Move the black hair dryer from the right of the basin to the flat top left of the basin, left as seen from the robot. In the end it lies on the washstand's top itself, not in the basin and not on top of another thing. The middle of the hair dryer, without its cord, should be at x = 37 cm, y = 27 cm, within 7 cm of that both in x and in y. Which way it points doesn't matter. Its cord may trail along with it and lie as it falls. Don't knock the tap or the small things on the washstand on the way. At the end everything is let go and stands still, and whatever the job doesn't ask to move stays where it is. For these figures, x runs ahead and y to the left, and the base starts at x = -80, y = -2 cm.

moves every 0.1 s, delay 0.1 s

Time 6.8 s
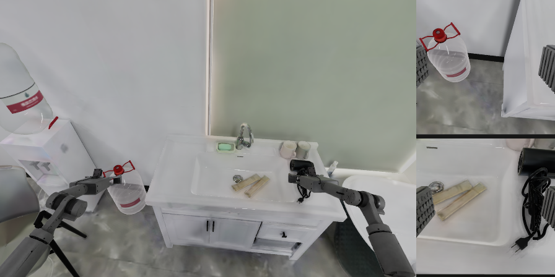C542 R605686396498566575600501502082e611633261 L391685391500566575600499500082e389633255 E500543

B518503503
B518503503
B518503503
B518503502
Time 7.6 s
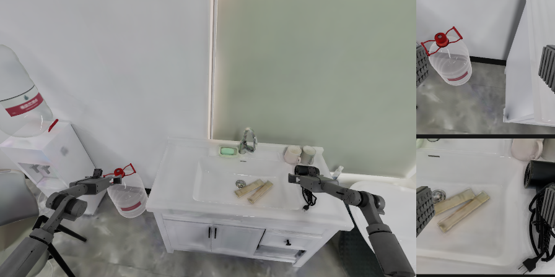C542 R605686396498566575600501502082e611633261 L391685391500566575600499500082e389633255 E500543

B518503503
B518503503
B518503502
B518503502
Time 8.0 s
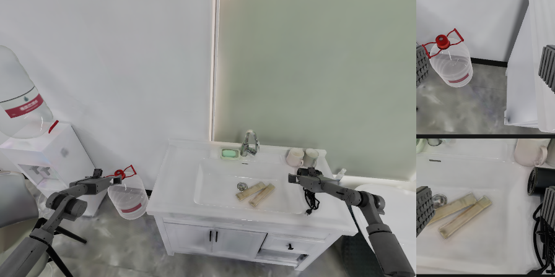C542 R605686396498566575600501502082e611633260 L391685391500566575600499500082e389633255 E500543

B518503502
B518503503
B518503503
B518503503
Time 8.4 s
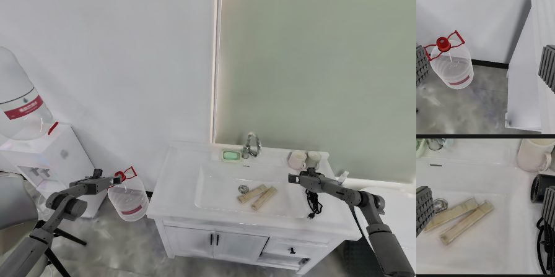C542 R605686396498566575600501502082e611633260 L391685391500566575600499500082e389633255 E500543

B518503502
B517503502
B517503502
B517503502
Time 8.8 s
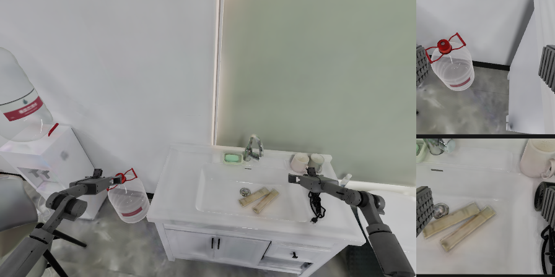C542 R605686396498566575600501502082e611633261 L391685391500566575600499500082e389633255 E500543

B518503503
B518503503
B518503502
B518503502
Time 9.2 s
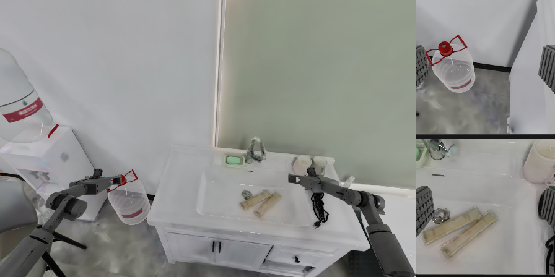C542 R605686396498566575600501502082e611633260 L391685391500566575600499500082e389633255 E500543

B518503502
B513503502
B508502501
hold
